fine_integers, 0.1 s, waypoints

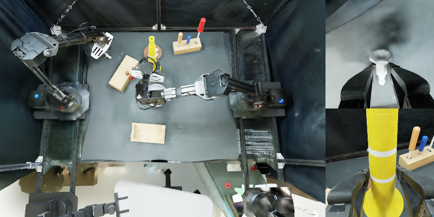R 168 31 166, 95 -21 -22, -22 -98 -3, 39. L 273 301 15, 11 16 -98, 84 -54 0, 16. Camera -266 -8 1058, 21 -1 -98, -1 -100 1
16825,3055,16628,23465,-2859,18904,3864,27318,30096,1491,-26624,-14648,-2629,1553

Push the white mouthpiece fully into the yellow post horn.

22626,3238,16518,23052,-3145,19203,0,27325,30095,1492,-26597,-14668,-2453,0
